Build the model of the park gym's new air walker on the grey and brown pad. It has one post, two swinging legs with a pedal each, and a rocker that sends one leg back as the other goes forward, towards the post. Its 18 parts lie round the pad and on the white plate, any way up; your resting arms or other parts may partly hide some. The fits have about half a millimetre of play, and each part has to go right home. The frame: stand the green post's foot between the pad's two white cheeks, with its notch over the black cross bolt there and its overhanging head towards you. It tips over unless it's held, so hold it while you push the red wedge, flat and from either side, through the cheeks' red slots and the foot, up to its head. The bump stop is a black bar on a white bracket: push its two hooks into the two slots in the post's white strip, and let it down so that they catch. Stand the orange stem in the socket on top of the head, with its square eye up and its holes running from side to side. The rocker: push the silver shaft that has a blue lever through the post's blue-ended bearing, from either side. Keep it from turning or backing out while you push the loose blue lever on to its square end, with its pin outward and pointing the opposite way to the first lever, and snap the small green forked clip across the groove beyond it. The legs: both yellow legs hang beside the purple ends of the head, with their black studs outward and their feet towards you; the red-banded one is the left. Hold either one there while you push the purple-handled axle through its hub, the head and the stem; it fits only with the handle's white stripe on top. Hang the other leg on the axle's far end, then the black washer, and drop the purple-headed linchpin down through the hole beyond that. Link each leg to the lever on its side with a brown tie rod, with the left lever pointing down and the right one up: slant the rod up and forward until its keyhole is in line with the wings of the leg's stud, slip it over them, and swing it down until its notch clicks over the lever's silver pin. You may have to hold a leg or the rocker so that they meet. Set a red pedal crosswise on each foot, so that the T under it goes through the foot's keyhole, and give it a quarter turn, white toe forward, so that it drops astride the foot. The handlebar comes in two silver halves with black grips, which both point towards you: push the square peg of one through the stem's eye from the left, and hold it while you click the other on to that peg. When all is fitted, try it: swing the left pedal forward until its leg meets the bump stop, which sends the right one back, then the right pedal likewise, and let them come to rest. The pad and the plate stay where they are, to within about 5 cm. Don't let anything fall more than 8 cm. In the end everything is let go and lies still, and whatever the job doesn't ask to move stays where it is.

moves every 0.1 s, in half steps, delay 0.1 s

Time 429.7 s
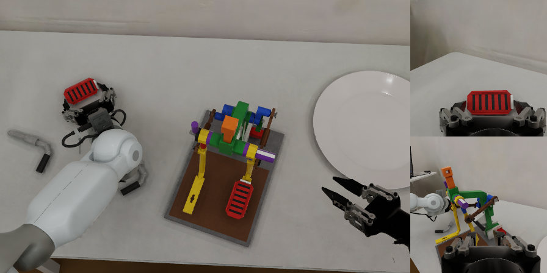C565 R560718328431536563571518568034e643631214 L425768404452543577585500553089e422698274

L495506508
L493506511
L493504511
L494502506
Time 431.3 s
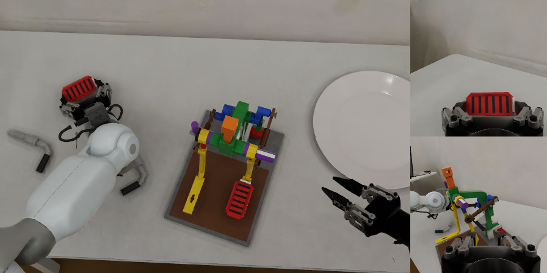C565 R560718328431536563571518568034e643631214 L423767407452543576585500553084e422696276

L506456500
L506464500
L504482498
L504494500
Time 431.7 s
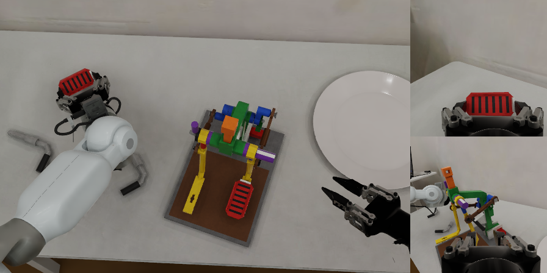C565 R560718328431536563571518568034e643631214 L423759407452543577585500553084e418695275

hold
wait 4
L519504489498508500490
L539508477494516500490
L554508466492522501490
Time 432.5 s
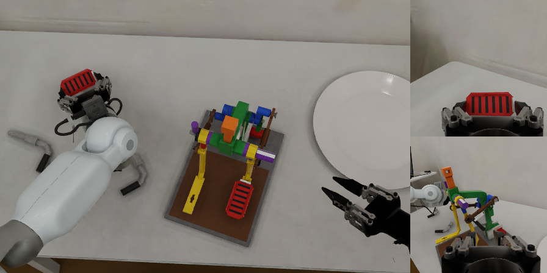C565 R560718328431536563571518568034e643631214 L426759405455544577586501550084e416695274

L564504462490526499490
L558502466490524499490
L556500464490522499490
L559500458488524499490
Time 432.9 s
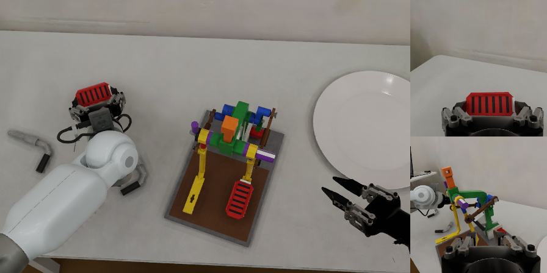C565 R560718328431536563571518568034e643631214 L436760398467550580593504536084e410695269

L559500458488524499490
L557498456488524497490
L559498452486524497490
L553496452488524497490
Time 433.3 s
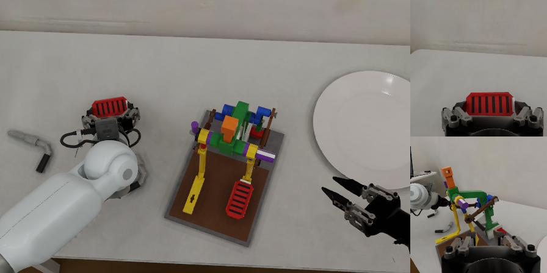C565 R560718328431536563571518568034e643631214 L447761389481558579598505520084e404694266

L555494450488522497490
L551494447484520497490
L556492444484522497490
L532492470492514499490
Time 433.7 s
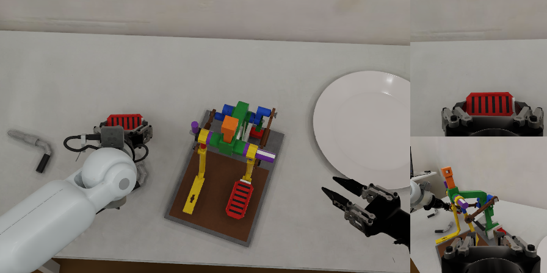C565 R560718328431536563571518568034e643631214 L458761378494567574600505504084e399691264

L532492468492512499490
L541494451486514497490
L550488443484518497490e479474511
L534490464490512499490e481470517
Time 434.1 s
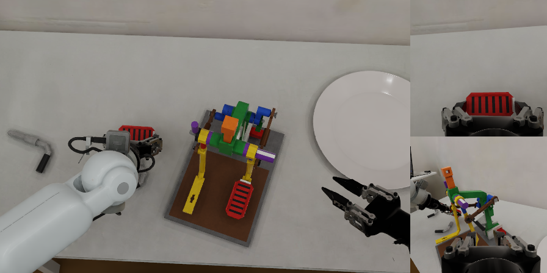C565 R560718328431536563571518568034e643631214 L465760369502574567600503494084e397689263

L528486468490510501490
L537488451486512499490
L546482443484514497490
L532486464490510499490e488466527
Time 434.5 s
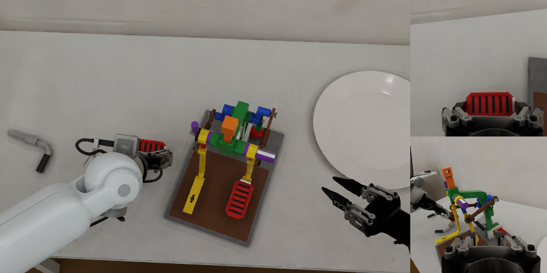C565 R560718328431536563571518568034e643631214 L472758360508580559599501485084e395686266

L530482468490508499490e488460537
L529482454486508503490
L542478443482510501490
L536484462488508499490e502472530
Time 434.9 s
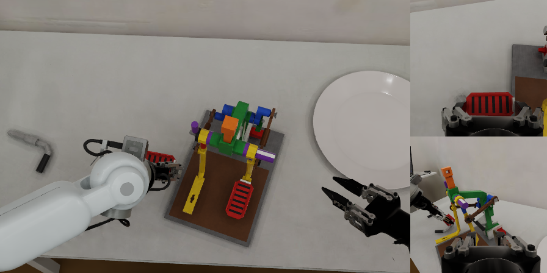C565 R560718328431536563571518568034e643631214 L478756350511586549598499480084e394681271

L534484468490506501490e505466542
L533486456486504505490
L545482451484506505490
L536486464488506503490e517474539
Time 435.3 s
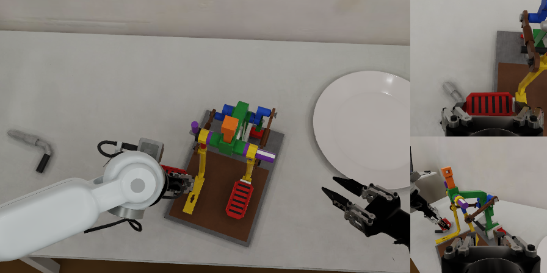C565 R560718328431536563571518568034e643631214 L486753341511591539597498477084e396677277

L531492478490504503490e517464547
L525498482488504507490
L527500486490504505490
L519500491492504505490e520470537
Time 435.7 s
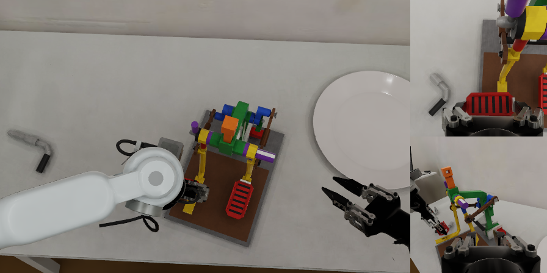C565 R560718328431536563571518568034e643631214 L492752335510595531596498474084e401673284

L514502493492502505490e517458539
L512498499496502504490
L510500495496502502490
L510504493494504502490e514464529
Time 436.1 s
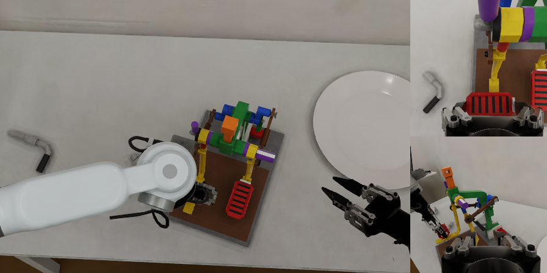C565 R560718328431536563571518568034e643631214 L495752333508596526596499472084e405668291

L510504495492506505490e518452537
L506502502492506505490
L504502504
L500502504e505486508
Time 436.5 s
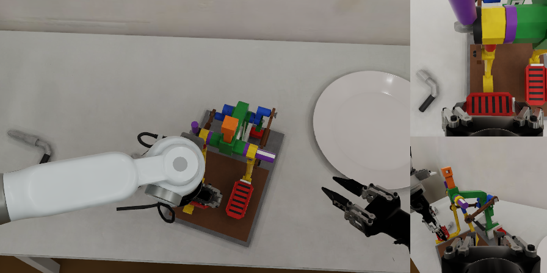C565 R560718328431536563571518568034e643631214 L497753332507598520595500469084e408663295

Le502488506
hold
hold
hold
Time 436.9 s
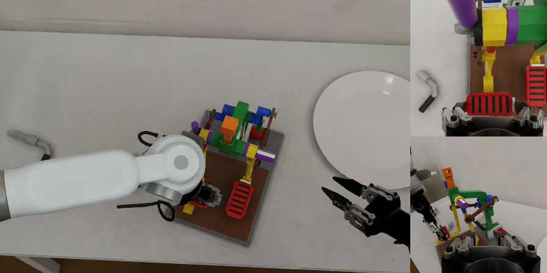C565 R560718328431536563571518568034e643631214 L497753332507598520595500468084e408661296

L500500502500500502490
L498502504500498504490
L498502502e509478515
Le505478512
hold
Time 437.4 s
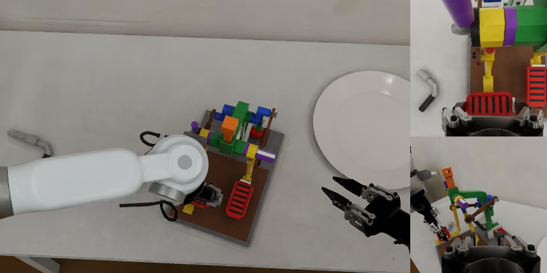C565 R560718328431536563571518568034e643631214 L498753332505598520595501469084e409660297

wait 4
L500502500
L500504500498502500490
Le507480510
Le505480510
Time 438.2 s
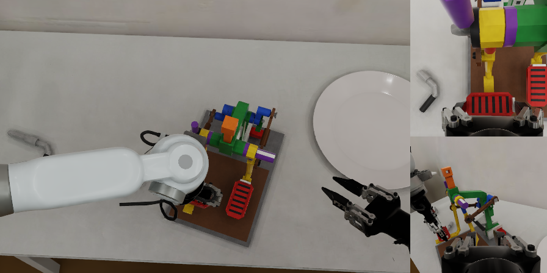C565 R560718328431536563571518568034e643631214 L497754332505598519595501469084e410659298

hold
hold
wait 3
L500504500
L500508500500498500490
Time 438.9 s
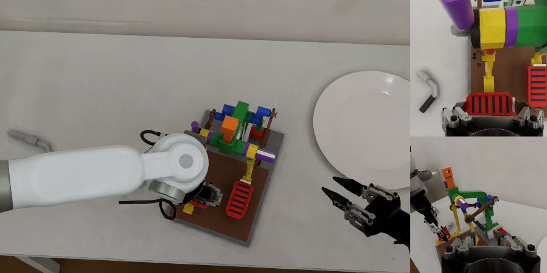C565 R560718328431536563571518568034e643631214 L497754332505598519595501468084e410656299

L500512498
L500514498e511478513
L500512498e511474515
L496508502
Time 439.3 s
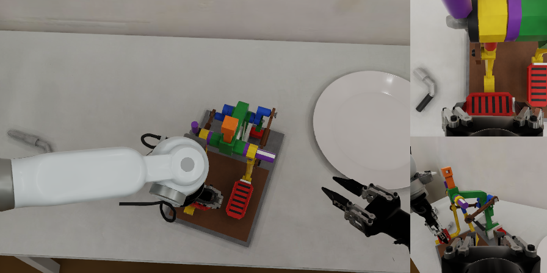C565 R560718328431536563571518568034e643631214 L498756332506598519595500469084e411655300

L498506500
hold
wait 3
L500506500
L500512498498498500490
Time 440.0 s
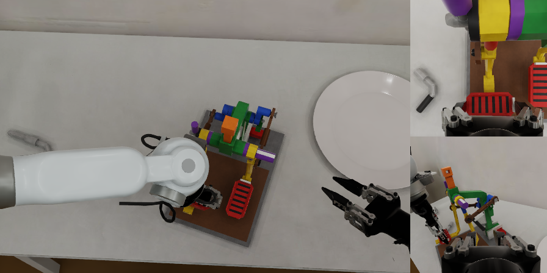C565 R560718328431536563571518568034e643631214 L497757332505598519595501469084e411654301

L500508498
Le506492506
Le504490506
L498502498
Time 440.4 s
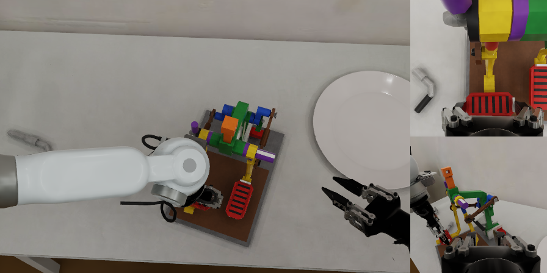C565 R560718328431536563571518568034e643631214 L498758332505598519595501470084e412654301

L498502498
L498502496
L498502496
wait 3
L500502498500500500514
L500500498500500500506
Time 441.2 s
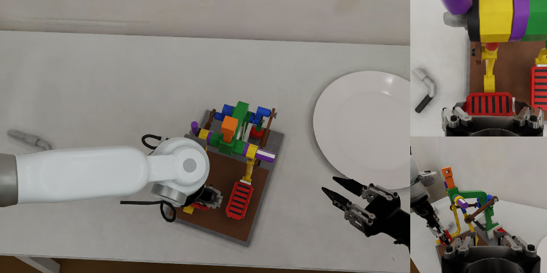C565 R560718328431536563571518568034e643631214 L497758332505598519595501470084e412653301

L500500498500500500506
L502496504
L502496506
L500498504
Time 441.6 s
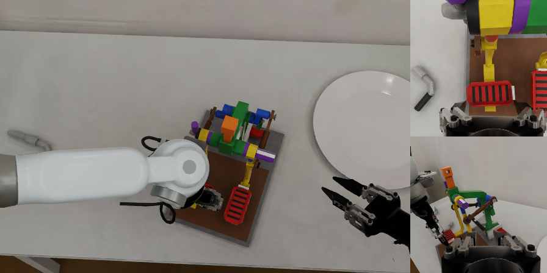C565 R560718328431536563571518568034e643631214 L497759331505598518595501470089e412653301

L500498504
L497482492
L495466482
L494454476502506500500
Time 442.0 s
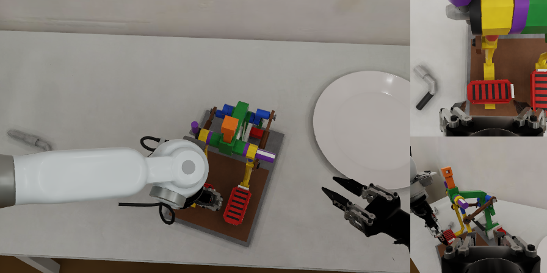C565 R560718328431536563571518568034e643631214 L497757330505598518596501470089e411652301

L494450474504510500500e478460499
L495468486512520497500e478462497
L496490500518530497500
L492504501518534499500
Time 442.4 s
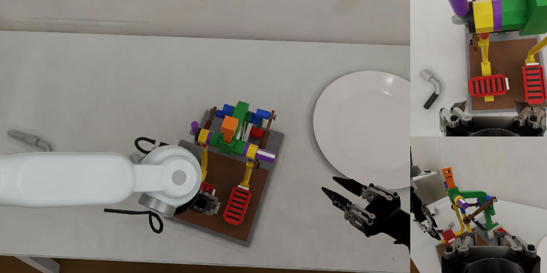C565 R560718328431536563571518568034e643631214 L496749328508597524592502461089e407646300

L494502502518534499500
L494502500518534499500e484468495
L494502500518534499500e486460499
L492498503520534499500
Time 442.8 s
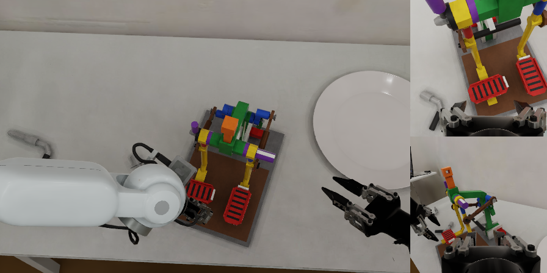C565 R560718328431536563571518568034e643631214 L495750329517592535579508440089e403643298

L492500503520532499500
L494500498518532501500e492468499
L496500500518532501500e498462502
L496498502520534503500
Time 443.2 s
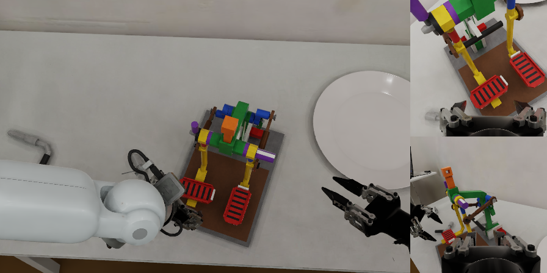C565 R560718328431536563571518568034e643631214 L495749331527586543563517425089e399638297

L494500500520534503500
L494498500518532501500
L494498500518532503500
L494498500520532503500e498474500
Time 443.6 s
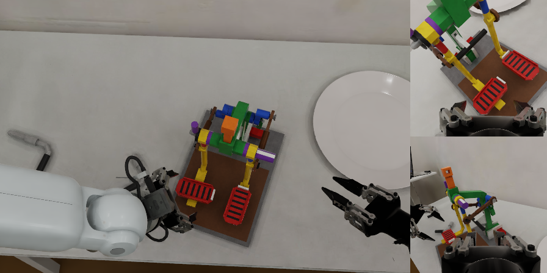C565 R560718328431536563571518568034e643631214 L494748332538580547543530415089e398633296

L496498500520532503500
L494498500520532505500
L496496500520532505500
L494498500518532505500
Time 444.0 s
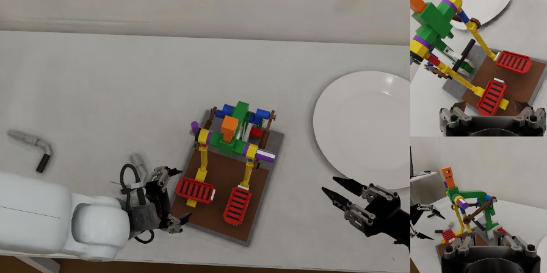C565 R560718328431536563571518568034e643631214 L494747332548573549522544413089e397628296

L492498503520532505500
L492496507520532505500
L492498505520532505500
L492496507520532505500e498488498
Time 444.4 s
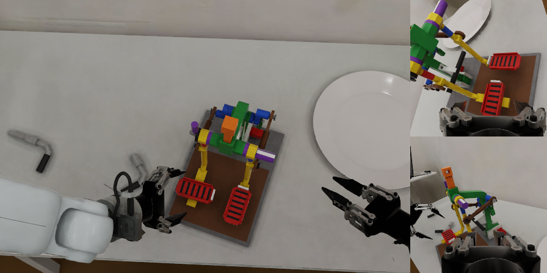C565 R560718328431536563571518568034e643631214 L494746332558567546500557418089e398625296

L492498503520530505500e498490498
L492496507522530505500
L492496505522532505500
L492494507520532507495
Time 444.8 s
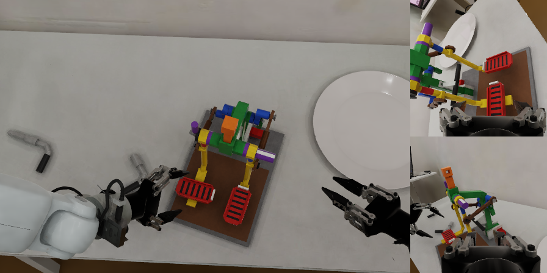C565 R560718328431536563571518568034e643631214 L494745332567562541480569430089e398622296

L490494507520530507495
L494494506522530507483
L492496505522530507486
L494494504522532507478
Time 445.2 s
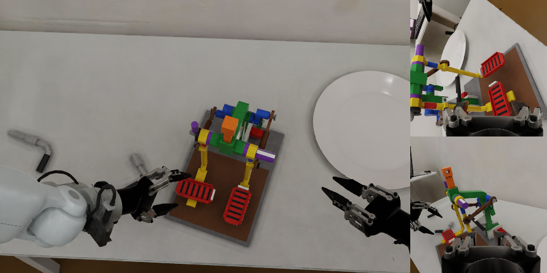C565 R560718328431536563571518568034e643631214 L494743332574558534463577448077e400619297

L492494505522532507485
L494496506522530507489
L494496506522530507500
L496498506522532507500
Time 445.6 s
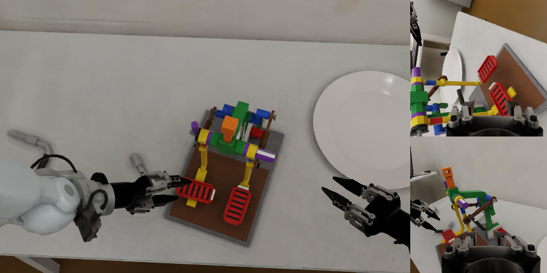C565 R560718328431536563571518568034e643631214 L494742331578557525450582471059e403617298

L495498508522530507500e512494505
L495500508522530507500e512496505
L495500510522530507500
L497502510523530509500
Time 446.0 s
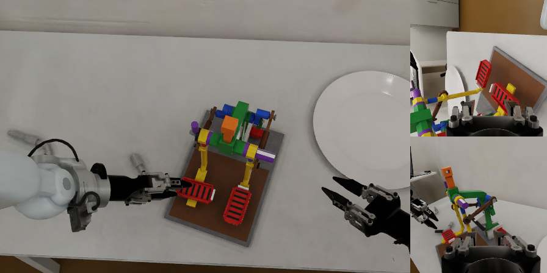C565 R560718328431536563571518568034e643631214 L493741331581557516443582496058e406615300

L497502510525530508500
L497500508514518505500
L497500508504504502500
L498500504
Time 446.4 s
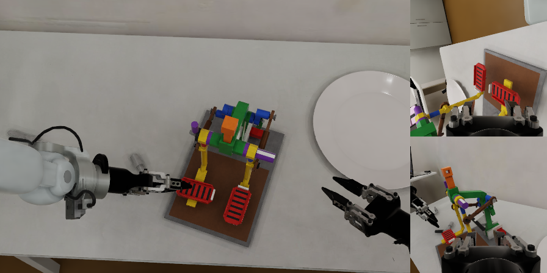C565 R560718328431536563571518568034e643631214 L493741332581558510441579515058e410614302

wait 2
L498502502510514503500
L498502502518528507500
L499502508522530507500
L499500510524530506500
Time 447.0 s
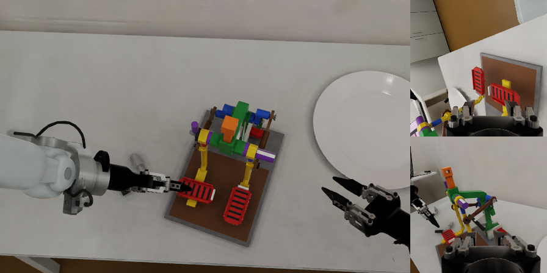C565 R560718328431536563571518568034e643631214 L493742332580560504442576529058e413613303

L496502506524530506500
L498502506522532507500
L498502506523532509500
L499500510525530508500
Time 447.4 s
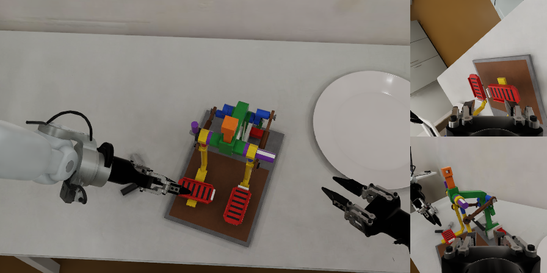C565 R560718328431536563571518568034e643631214 L493742332577563496448567554058e418612305

L499500508522530507500
L498502506522532507500
L499502508522532507500
L499502508522530507500
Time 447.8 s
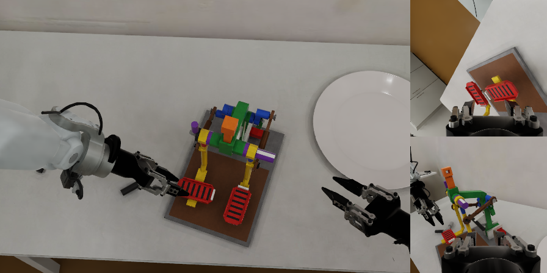C565 R560718328431536563571518568034e643631214 L493743333573568490460554574058e425610307

L499502508525530508500
L499502508525532508500
L501502508522532507500e508494501
L499504508522530507500e500496500
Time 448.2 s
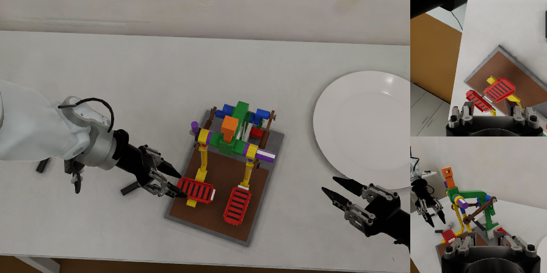C565 R560718328431536563571518568034e643631214 L493743333566574485477538589058e431608308

L501500510522528505500
L503500508522532507500
L501502510522532507500
L501502510522532507500e494498498
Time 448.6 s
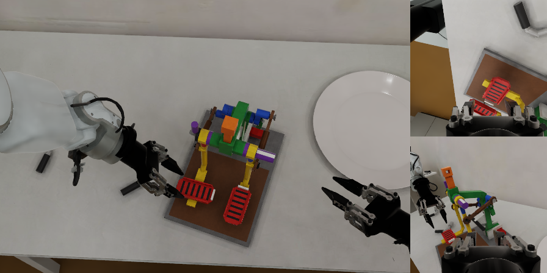C565 R560718328431536563571518568034e643631214 L493744334559579483497523597058e434607308

L499504508522530507500e480500495
L505498512522528505500
L507500508520530505500
L504502506520530505500e492498499
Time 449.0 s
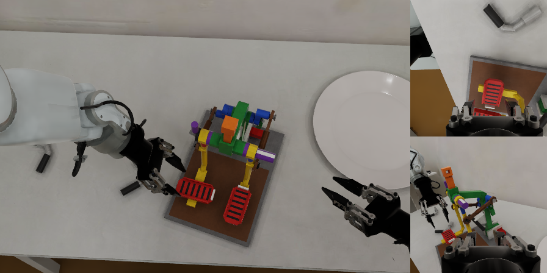C565 R560718328431536563571518568034e643631214 L493745335551584484519508598058e434606308

L500502506516522503500e470506496
L504498506510512499500
L506500498504506500500
Le492502499
